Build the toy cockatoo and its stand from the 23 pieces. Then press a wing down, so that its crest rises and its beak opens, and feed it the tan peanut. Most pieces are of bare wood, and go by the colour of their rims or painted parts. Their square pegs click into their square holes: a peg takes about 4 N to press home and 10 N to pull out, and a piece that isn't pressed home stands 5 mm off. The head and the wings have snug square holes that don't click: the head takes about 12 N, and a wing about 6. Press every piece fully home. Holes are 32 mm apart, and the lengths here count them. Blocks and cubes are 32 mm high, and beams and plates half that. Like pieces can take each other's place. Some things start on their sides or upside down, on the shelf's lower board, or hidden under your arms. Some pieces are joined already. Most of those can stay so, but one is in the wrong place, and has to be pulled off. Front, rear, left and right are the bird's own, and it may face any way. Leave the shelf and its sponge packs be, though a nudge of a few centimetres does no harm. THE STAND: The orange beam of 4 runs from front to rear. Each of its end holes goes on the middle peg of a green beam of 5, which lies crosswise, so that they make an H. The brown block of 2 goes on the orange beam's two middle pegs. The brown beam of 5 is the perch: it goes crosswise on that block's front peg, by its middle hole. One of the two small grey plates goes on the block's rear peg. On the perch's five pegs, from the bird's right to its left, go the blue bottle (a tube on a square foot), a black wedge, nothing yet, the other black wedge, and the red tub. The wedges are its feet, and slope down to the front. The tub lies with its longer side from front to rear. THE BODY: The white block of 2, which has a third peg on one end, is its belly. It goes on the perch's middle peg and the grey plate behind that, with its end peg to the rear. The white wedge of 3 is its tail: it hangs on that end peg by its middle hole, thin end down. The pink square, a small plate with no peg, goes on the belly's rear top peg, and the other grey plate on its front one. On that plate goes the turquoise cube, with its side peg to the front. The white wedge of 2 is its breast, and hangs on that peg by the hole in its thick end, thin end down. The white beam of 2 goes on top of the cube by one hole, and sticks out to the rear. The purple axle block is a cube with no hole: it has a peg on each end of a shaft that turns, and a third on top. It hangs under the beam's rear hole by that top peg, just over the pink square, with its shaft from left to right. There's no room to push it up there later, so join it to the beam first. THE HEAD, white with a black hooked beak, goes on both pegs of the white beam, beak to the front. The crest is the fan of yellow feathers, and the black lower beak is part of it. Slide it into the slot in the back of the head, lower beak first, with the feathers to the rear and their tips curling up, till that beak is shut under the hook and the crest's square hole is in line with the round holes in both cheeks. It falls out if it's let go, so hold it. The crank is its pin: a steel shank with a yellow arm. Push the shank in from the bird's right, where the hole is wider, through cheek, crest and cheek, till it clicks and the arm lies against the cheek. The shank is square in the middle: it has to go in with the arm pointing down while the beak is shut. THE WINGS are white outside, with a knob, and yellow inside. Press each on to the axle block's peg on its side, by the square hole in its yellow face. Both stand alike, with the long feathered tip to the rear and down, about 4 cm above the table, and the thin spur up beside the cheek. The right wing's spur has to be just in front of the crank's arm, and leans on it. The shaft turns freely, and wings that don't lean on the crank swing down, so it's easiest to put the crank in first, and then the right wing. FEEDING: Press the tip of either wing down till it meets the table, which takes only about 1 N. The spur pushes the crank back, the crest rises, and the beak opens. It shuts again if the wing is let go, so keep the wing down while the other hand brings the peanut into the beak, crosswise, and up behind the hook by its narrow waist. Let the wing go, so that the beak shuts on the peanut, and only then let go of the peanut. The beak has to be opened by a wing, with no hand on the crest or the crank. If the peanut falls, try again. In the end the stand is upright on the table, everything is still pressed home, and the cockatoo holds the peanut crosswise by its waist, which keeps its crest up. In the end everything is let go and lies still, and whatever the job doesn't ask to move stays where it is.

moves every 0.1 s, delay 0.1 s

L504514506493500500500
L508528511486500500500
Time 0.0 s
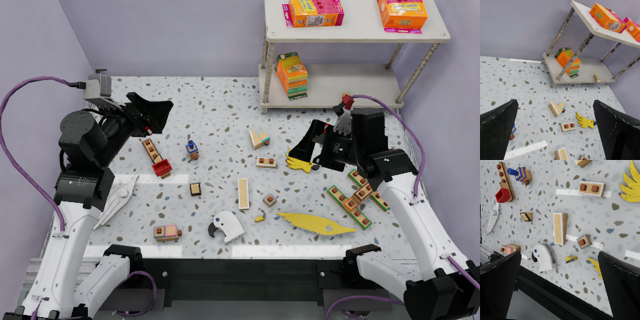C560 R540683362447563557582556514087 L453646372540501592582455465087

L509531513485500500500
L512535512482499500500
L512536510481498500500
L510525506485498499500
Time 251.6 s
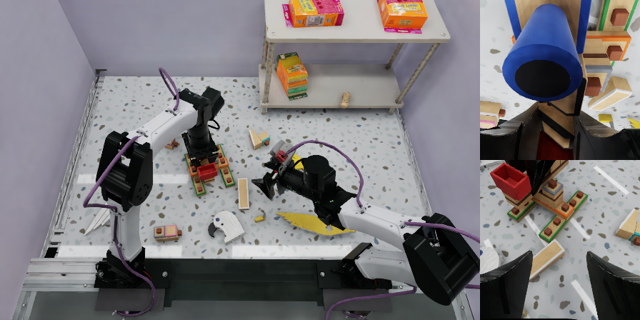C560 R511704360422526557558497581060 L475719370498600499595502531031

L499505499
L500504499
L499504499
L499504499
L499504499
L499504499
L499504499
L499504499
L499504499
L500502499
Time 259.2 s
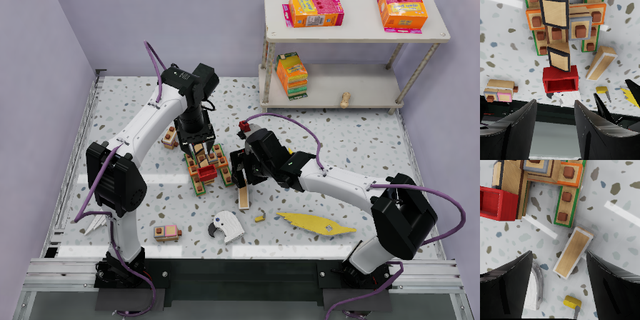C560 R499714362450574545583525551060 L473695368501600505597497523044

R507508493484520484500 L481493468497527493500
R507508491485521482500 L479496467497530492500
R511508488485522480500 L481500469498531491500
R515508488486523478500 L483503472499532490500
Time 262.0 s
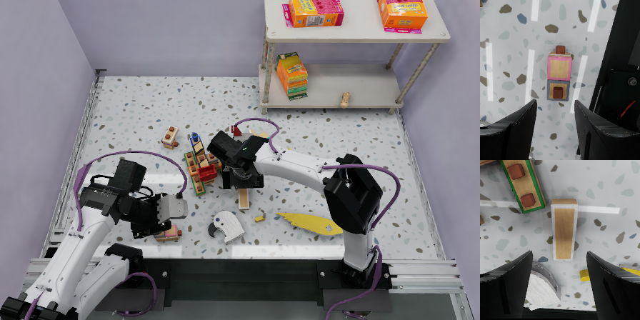C560 R500724358499594533600498509060 L444717322545589509514503401044

R505500499 L513511499498505494500
R505500499 L514510498497505494500
R505500499 L513510498497504494500
R505500499 L513510497496504494500
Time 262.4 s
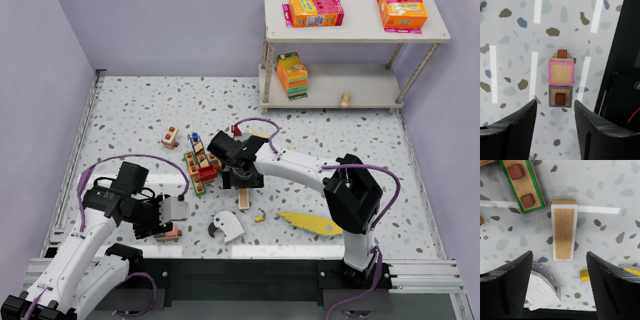C560 R500724358499594533600498509060 L445719323545589510512505401044

R505500499 L512509497496503495500
R504500498 L511507496495503495500
R503500498 L511505496495502495500
R503500499 L509505495495502495500
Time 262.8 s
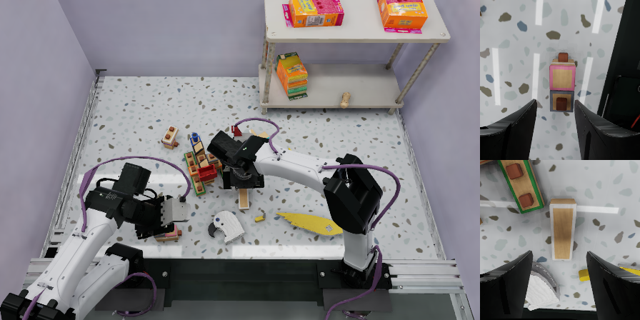C560 R500724358499594533600498509060 L446720324546588510510506401044

R503500499 L509505495494502495500
R503500499 L509505495494502495500
R502500498 L509505495494502495500
R503500499 L509505495494502495500
R502500499 L509505495494502495500
R503500499 L509505495494502495500
R502500499 L508504495495502496500
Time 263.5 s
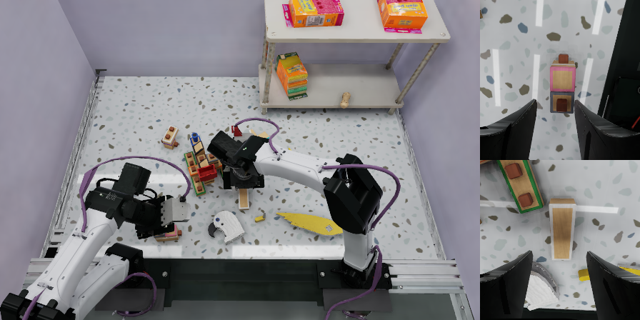C560 R501724358500594533600497509060 L447720323547588510510506401044

R502500499 L506504496497502497500
R502500499 L504502498
R502500499 L503501499
R502500499 L502500499
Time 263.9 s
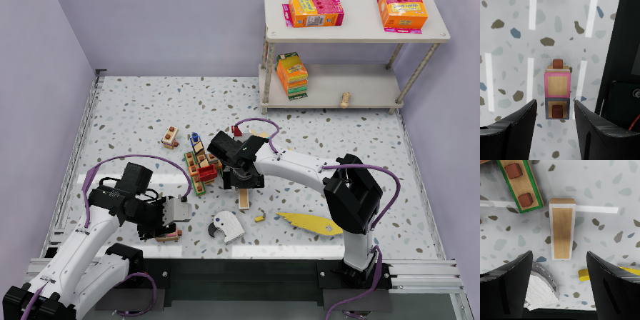C560 R501724358500594533600497509060 L448722323549587506509501400044

R502500499 L502500499
L502500499
L502500499
L501500498
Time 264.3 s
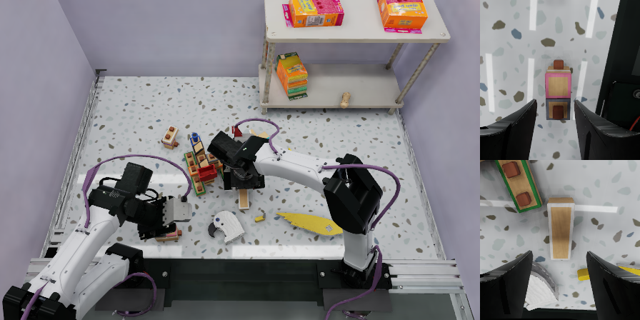C560 R501724358500594533600497509060 L448722323549587506509502400044

L501500498
L501500498
L501500498
L501500498
L501500498
L501500498
hold
R500509504500501500488 L502502498499500500515
R499519507500501500488 L503503498499501499515
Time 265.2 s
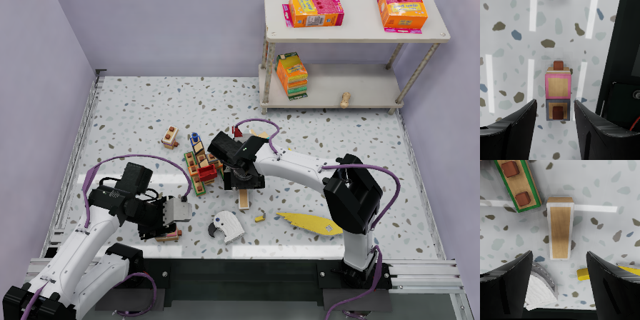C560 R501724358500594533600497509059 L448721323550587506509502400046

R499519507500500501491 L503503498499501499512
R497523510 L504506500
R495525511 L504508501
R493525510 L505509501
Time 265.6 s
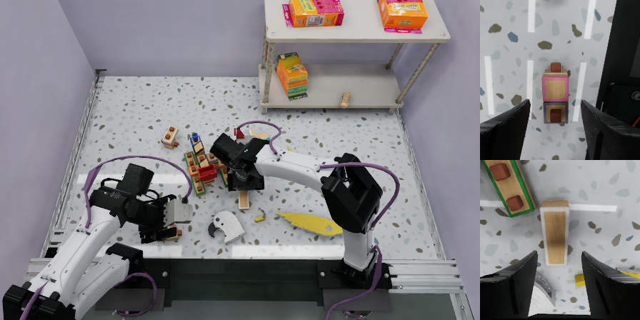C560 R503728358501595533600496508049 L449723322550586505508501400059

R493525509 L505510502
R494522507 L505509503
R494519507 L504510504
R494517507 L504508504
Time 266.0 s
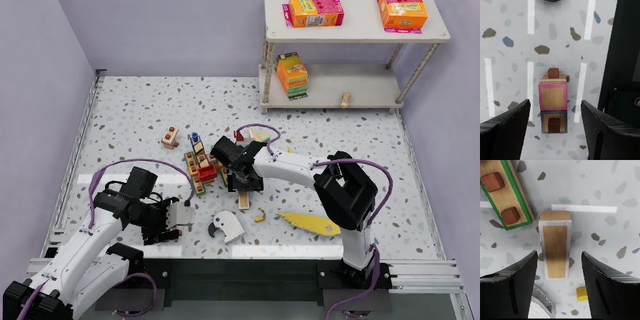C560 R502733360501594533600496508049 L450726322551586504507501400059

R494514506 L504508504
R495511504 L504508504
R496509503 L503509504
R496508502 L502507504
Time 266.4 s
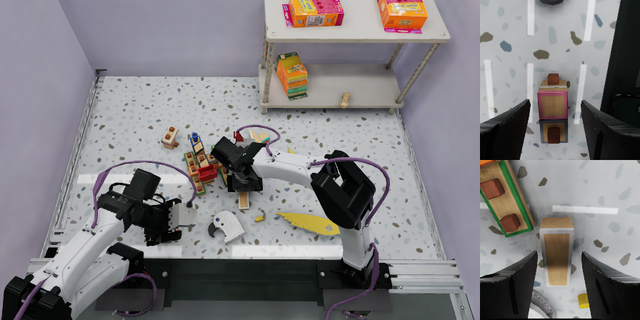C560 R502735361501594533600497508049 L451728322551586504506501400059

R496508502 L501504504
R496508502 L500501504
R496508502 L500500503
R496508502 L499500502
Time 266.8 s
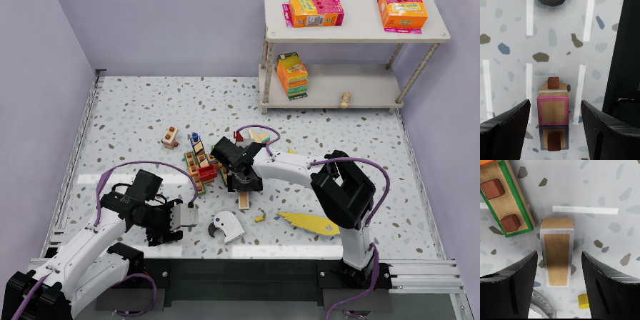C560 R502735361500594534600497508049 L452730322551586503507500400059

R497507502 L499501502
R497505501 L498501503
R498501501 L498501502
R497500500 L498501502
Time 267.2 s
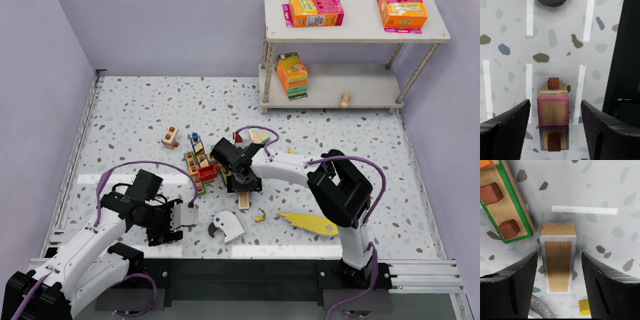C560 R501737361501594533600496508049 L452730322552586504507500400059

R498500499 L498501502
R498500499 L498501502
R498500499 L498501502
L498501502
L498501502
L498501502
L498501501
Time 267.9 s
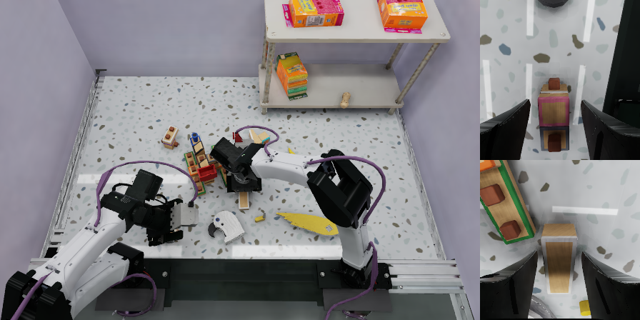C560 R501737362501594534600497508049 L452730322552586504507500400059

L498501501
L498501501
L498500501
L498500501
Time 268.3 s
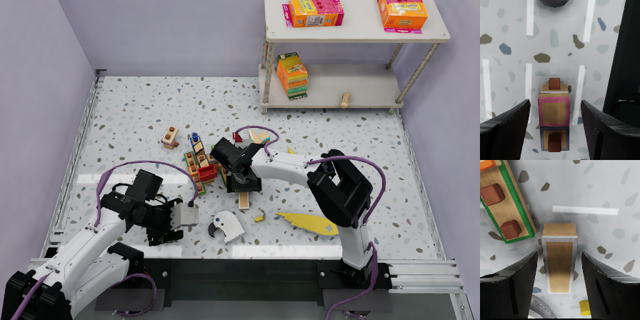C560 R501737361500594533600497508049 L452730322552586504508500400059

L498500501
L498500501
L498500501
hold
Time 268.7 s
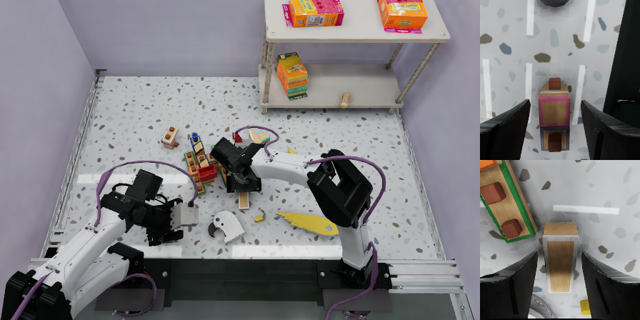C560 R501737361500594533600497508049 L452730322551586504508500400059

hold
hold
R500499501500500500460 L500500500500500501460
R500499500500500500460 L500500500500500501460
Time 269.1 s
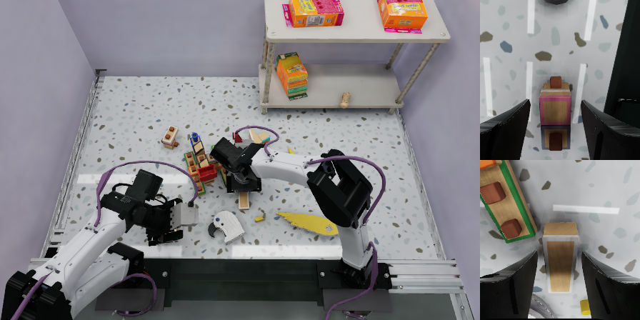C560 R501737361500595533600497508044 L451730323550586505508501400054

R500499500500500500461 L501499500500500500460
R500499500500500500469 L501499500500500500470
R500499500500500500469 L501499500500500500469
R500499500500500500469 L501499500500500500469
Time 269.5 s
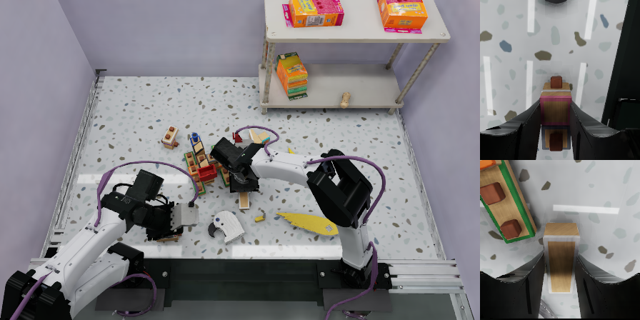C560 R501737361500595533600497508031 L451730322550587505508501400031

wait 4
R500489500
R500479500 L500500500
R500467500
R499456501
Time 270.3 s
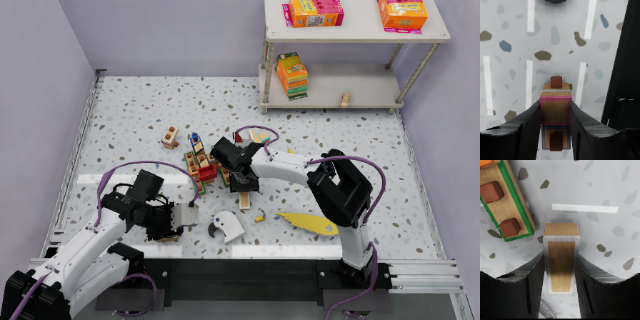C560 R501736361501595532600496509031 L451730322550587505508501400031

R499449501501495504490
R501444501502490506490
R501444501503483510490
R499445504505478512490
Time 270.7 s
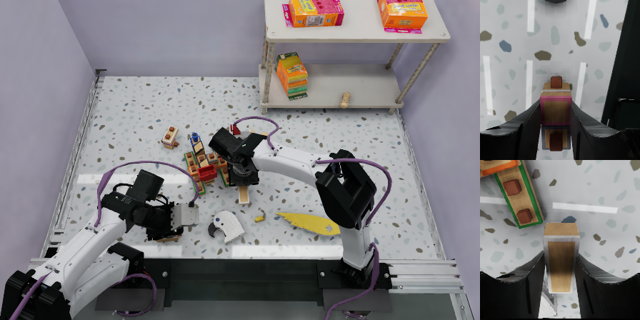C560 R500726362497595532599498513031 L451730322550587505508501400031

R496450505507475513490 L500490500
R495455505508473513490 L500479500
R494460504509474513490 L502465503501501499490
R494465503510476512490 L505452508503501498490
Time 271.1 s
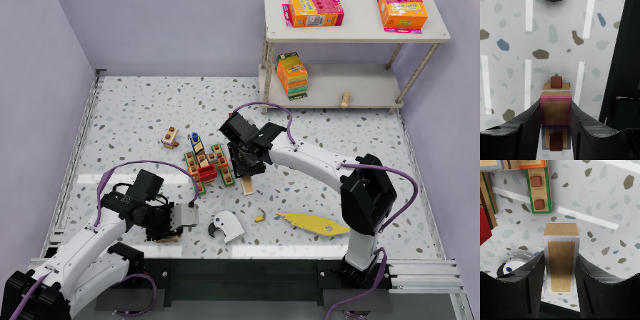C560 R501714364481592533594508533031 L451728322549587504508500400031

R495470503510479511490 L507451510504501497490
R495471503511480511490 L510455513504503495490
R494470504511481511490 L513460515504504494490
R495469504512482511490 L517462519505505492490
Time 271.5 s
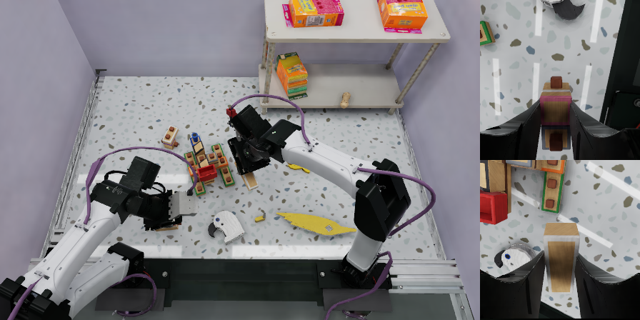C560 R501708364468589534586512550031 L453715327551585509508506400031

R494466505513482511490 L522461524507507490490
R495466504514482511490 L524461527509508488490
R495466504514482511490 L526460529510508487490
R495467503515482510490 L527458532512509486490
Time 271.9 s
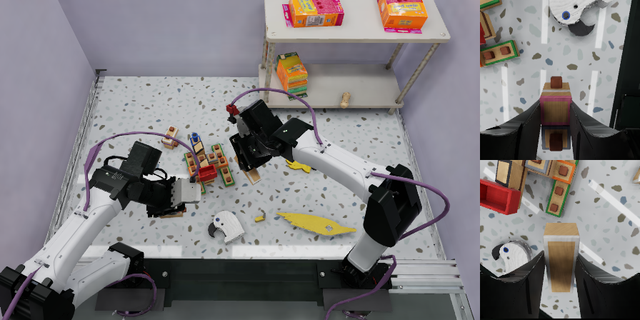C560 R501701366457583535576512564031 L457707333556582510504509401031

R496466503516482510490 L528457535513509485490
R495467503516483510490 L528458536514509485490
R496465503517483510490 L529457536515509485490
R496464503517483510490 L530456536516510485490
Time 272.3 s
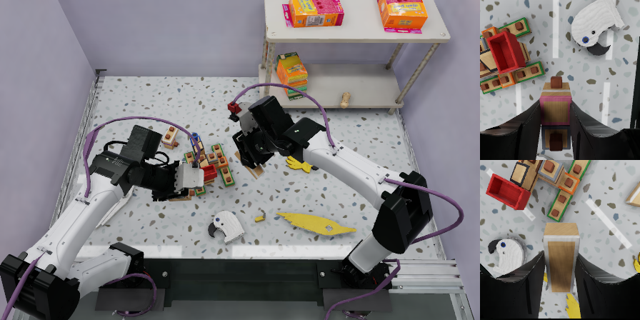C560 R502695366448577536565509575031 L463699341563576513500517401031

R496465502517483510490 L529455536516510485490
R496465501518483510490 L530453537517510484490
R496465501519484510490 L530452537517511484490
R496465500519484510490 L529452536518511484490
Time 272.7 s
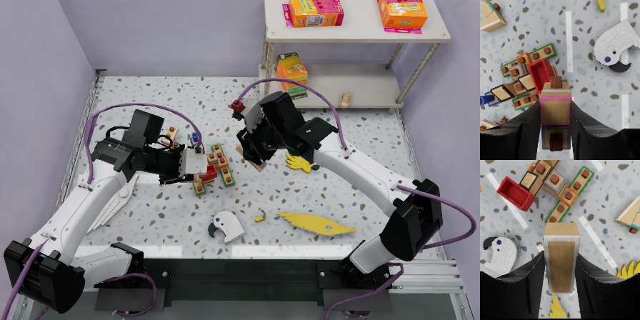C560 R503689367439570538555502584031 L470690350571568516495527404031

R496463500520484510490 L529450536518511484490
R497461500520484510490 L529449535519511484490
R497463500520485509490 L528450533519511485490
R498462499521485509490 L528449532520512484490
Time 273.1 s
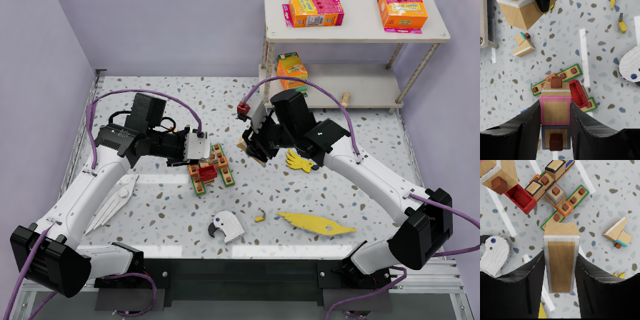C560 R504683367431561539544493590031 L476682360579559517492538408031

R498462498522484508490 L528448532520512484490
R498464497520486508490 L525450528519512485490
R499460497523485508490 L525451527520511486490
R500458496525484509490 L525452525520511486490
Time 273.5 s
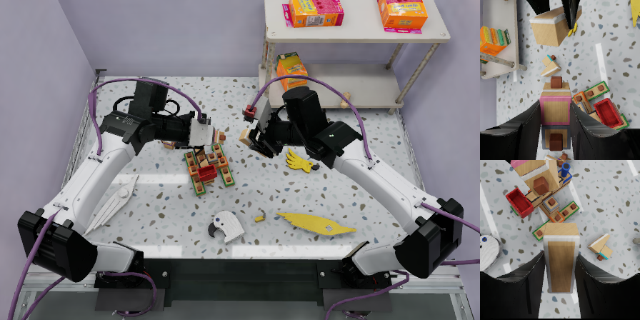C560 R505676367425553539534480592031 L483673368586548517489550414031

R501456494528483508490 L526454520519511487490
R501453493530482509490 L527456517519511487490
R501452492531482508490 L526462509516509489490
R501453491531483508490 L526467501514508491490
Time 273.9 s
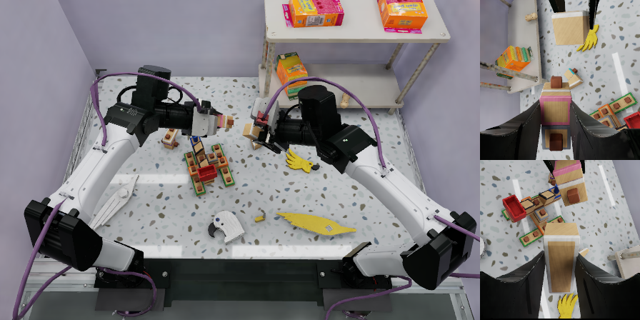C560 R507668367418542539524462590031 L488667375590540518489560421031

R499463492524487506490 L522471498511507492490
R497467492522488506490 L518475497508505494490
R497470492521488505490 L514478498506503494490
R497472493521489505490 L512480497505503495490
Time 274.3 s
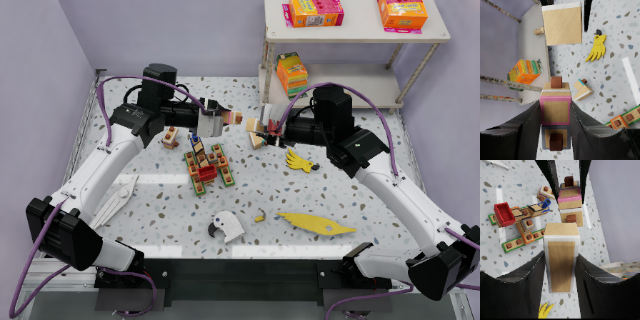C560 R508660365413531537516446582031 L493664374592535516487566426031

R497472494520490505490 L511481498505502495490
R493476495518492505490 L507482499505501496490
R490480497515493505490 L505483500505501496490
R491485499512495505490 L504484501505501497490
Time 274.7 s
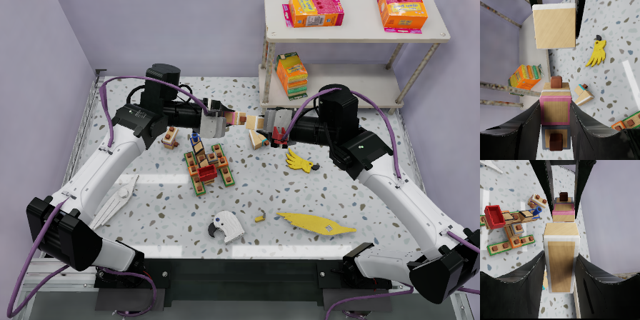C560 R508656365410525535511435575031 L495663373593534514487566426031

R490488499509495505490 L503484501505501497490
R489490500507496504490 L503484501505501497490
R489492500505496504490 L503484501505501497490
R489494500504497503490 L503484501505501497490
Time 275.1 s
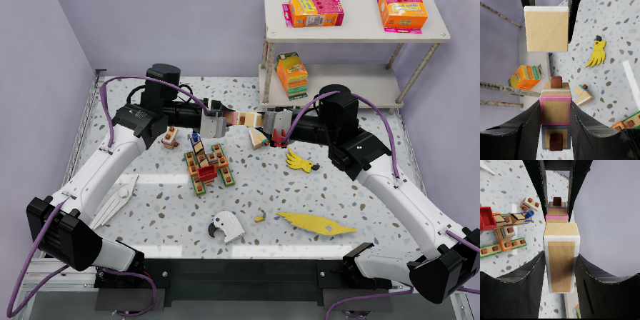C560 R507655367409522536511431571031 L495663373593534514487566426031

R489494499504497503490 L503484501505501497490
R490493497504497503490 L503485501505501497490
R492492497504497503490 L503486501504501497490
R493493497503497503490 L502489500503501498490
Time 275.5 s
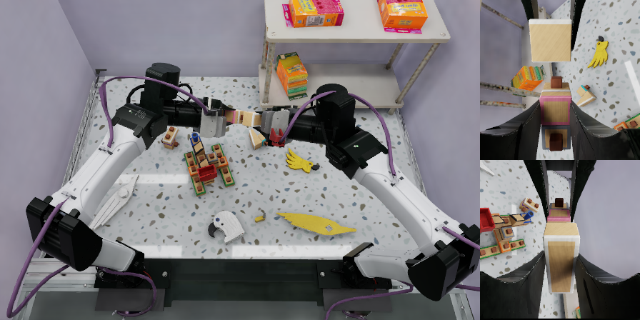C560 R506655367409521535511430571031 L495662374593533515488568427031

R494493497503497503490 L502491499
R494493497503497503490 L502492499
R494492497503497503490 L502494498
R494492496503497503490 L501496498
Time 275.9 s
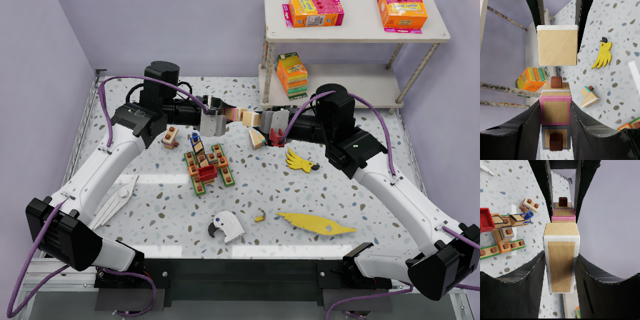C560 R506655367409522535511430571031 L496660374594532515488569428031

R494492496503497503490 L501496499
R494492496503497503490 L501496499
R494492496503497503490 L501496499
R494492496503497503490 L501496499
R494493496503498503490 L501496499
R495495496502498502490 L501497499
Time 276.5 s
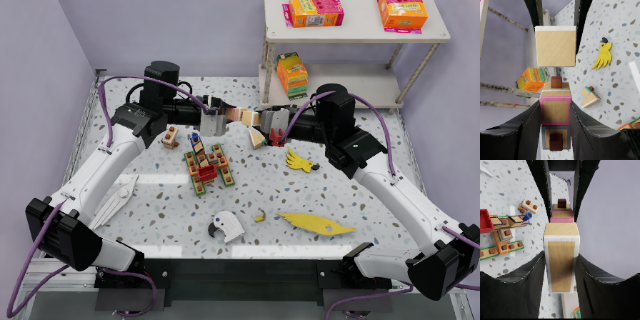C560 R505654367408520535511429570031 L496660374594532515488569429031

R497498497 L501498498
hold
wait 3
R497501501500499501490
R495502504
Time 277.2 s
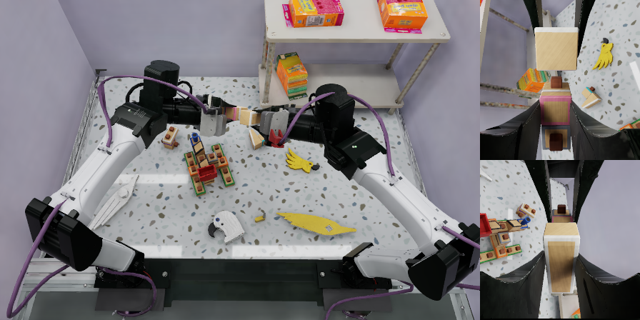C560 R504653367408518534511428569031 L496659374594531515488569429031

R495501504500498501490
R494503505
R495503505
R495502505
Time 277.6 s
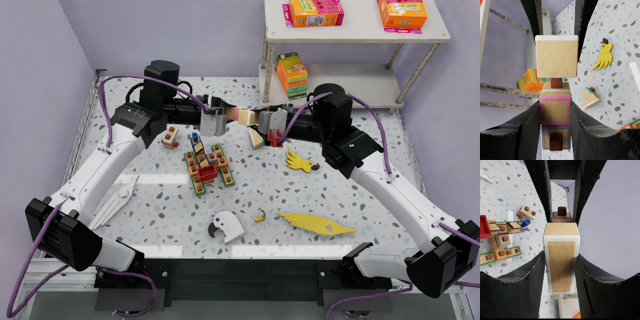C560 R503654368407518532510428569031 L496659374594531515488569429031

R495501505
R494501504
R494501504
R496500504
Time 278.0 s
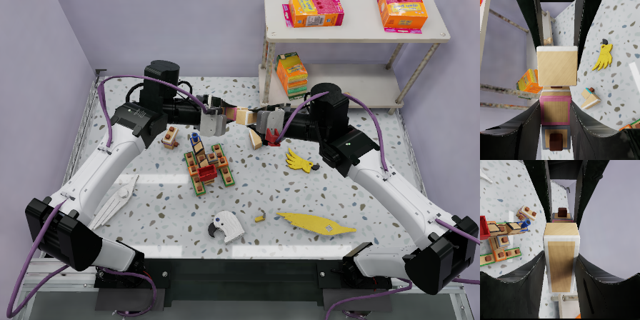C560 R502655368407518532510428569031 L496659374594531515488569429031

R498499504
R499499503
R500498503
R500499503
R500499503
R500499503
R500499503
R500499503
R500499503
R500499503
R500498503
R500498502
R500499502
R500499502
R500499502
R500499502
R500498502
R500499502
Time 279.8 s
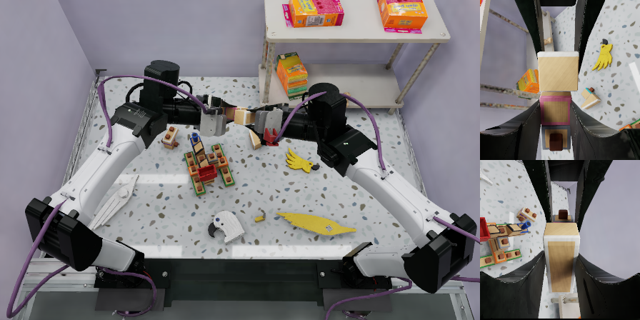C560 R501655369407517531510428569031 L496659374594531515488569429031

R500498502
R500499502
R500498502
R500499502
R500499502
R500498502
R500498502
R501498502
R501498502
R501498502
R500498502
R500499502
R500499502
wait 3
R501499501
R501498501
R503498499
R504497499
R505498498
R505498498
